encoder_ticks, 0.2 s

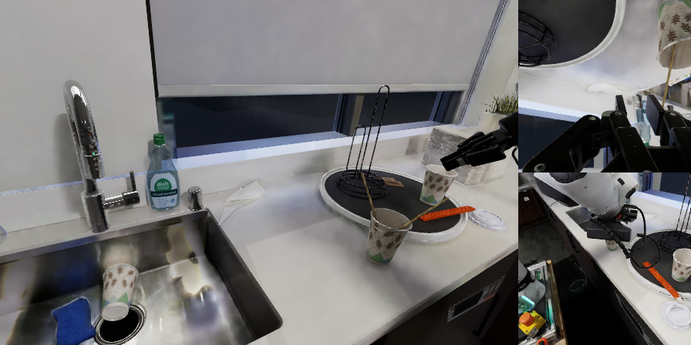R joints 7 -17 -29 -147 57 139 -110, 497 -79 237, 52 50 -69, -69 72 0, 27. Camera 134 551 446, 84 -36 -41, -37 -93 6
2132,1851,1714,378,2701,3626,796,27

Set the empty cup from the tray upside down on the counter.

2144,2024,1535,454,3008,3404,494,68
